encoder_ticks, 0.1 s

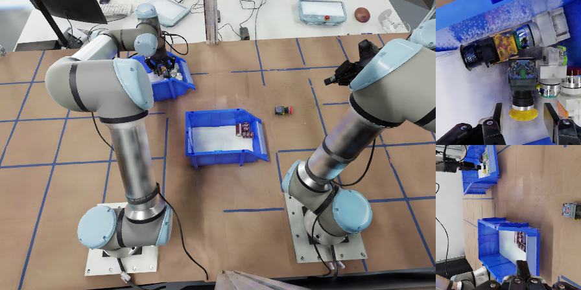R joints 45 -77 96 -59 -52 -63, 471 -419 256, 0 86 -50, 0 -50 -86, 0. L joints -90 -128 -76 -67 90 4, 718 241 94, -1 0 -100, -6 -100 0, 45. Camera -127 18 952, 46 -1 -89, -6 -100 -2
2564,1173,3145,1373,1456,1335,0,1025,593,1183,1291,3074,2094,45

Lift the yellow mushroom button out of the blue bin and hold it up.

2564,1173,3145,1373,1456,1335,0,1023,569,1203,1295,3074,2078,46
